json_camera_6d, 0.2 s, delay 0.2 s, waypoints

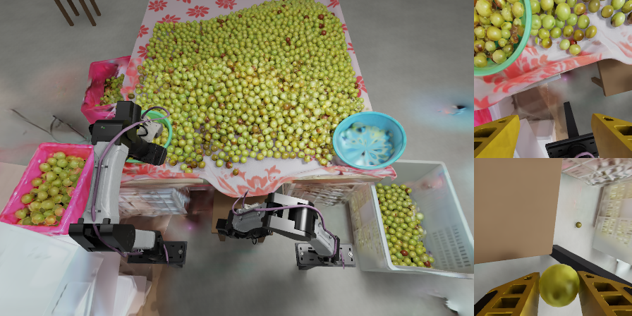R 113 286 1018, 51 20 84, 83 -37 -42, 32. L -285 -9 832, 6 23 97, 96 26 -12, 61. Camera 1364, -1 -48 -88
{"right": {"position": [0.113, 0.286, 1.018], "rotation": [-0.222, -0.909, 0.354, 0.830, -0.367, -0.421], "gripper": 0.032}, "left": {"position": [-0.285, -0.009, 0.832], "rotation": [0.279, -0.939, 0.200, 0.958, 0.259, -0.121], "gripper": 0.061}}

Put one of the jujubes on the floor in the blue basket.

{"right": {"position": [0.252, 0.202, 0.949], "rotation": [0.443, -0.850, 0.284, 0.583, 0.033, -0.812], "gripper": 0.028}, "left": {"position": [-0.214, 0.092, 0.890], "rotation": [0.827, -0.348, 0.441, 0.540, 0.708, -0.455], "gripper": 0.060}}
